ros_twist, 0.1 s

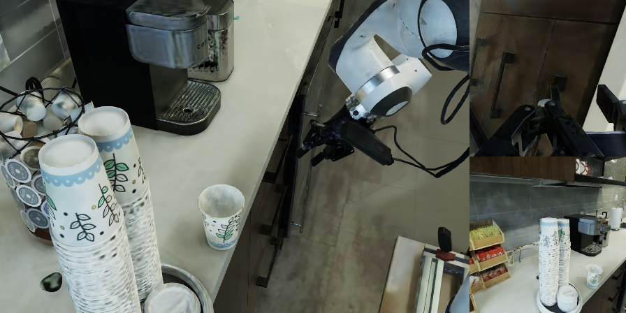R 402 -326 2, 56 22 -80, 71 37 59, 44. Camera 206 526 763, 32 -68 -66, -91 -42 0

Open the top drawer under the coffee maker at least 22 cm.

twist: {linear: {x: 0.027, y: -0.127, z: -0.066}, angular: {x: 0.15, y: -0.25, z: -0.38}}
gripper: {position: 0.044}
